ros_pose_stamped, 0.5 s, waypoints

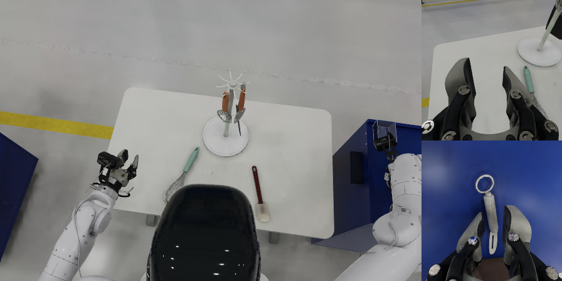R 524 -693 174, 39 -38 -84, 28 -82 50, 24. L 463 296 260, 93 -34 -16, -34 -94 0, 35. Camera 78 -8 1292, 41 3 -91, 7 -100 0
right_pose: {position: {x: 0.5235, y: -0.6926, z: 0.1745}, orientation: {x: 0.940, y: 0.190, z: 0.161, w: 0.234}}
right_gripper: {position: 0.0235}
left_pose: {position: {x: 0.4634, y: 0.2957, z: 0.2603}, orientation: {x: 0.751, y: -0.133, z: 0.637, w: 0.110}}
left_gripper: {position: 0.0353}

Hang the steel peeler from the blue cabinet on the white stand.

right_pose: {position: {x: 0.5257, y: -0.6944, z: 0.1665}, orientation: {x: 0.940, y: 0.190, z: 0.161, w: 0.234}}
right_gripper: {position: 0.0233}
left_pose: {position: {x: 0.4634, y: 0.2954, z: 0.2604}, orientation: {x: 0.748, y: -0.136, z: 0.639, w: 0.116}}
left_gripper: {position: 0.0365}
